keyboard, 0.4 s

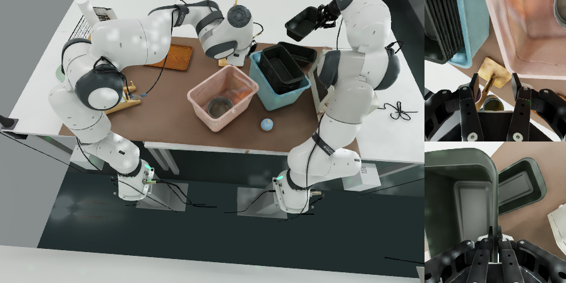R 554 687 978, -24 94 23, 65 33 -68, 8. L 142 673 728, 17 88 45, -85 36 -38, 50. Camera 951, 1 91 42, 100 -1 0

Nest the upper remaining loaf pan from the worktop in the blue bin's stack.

R> a34 r20 s34 q16 x8 L> a57 r3 s3 z2
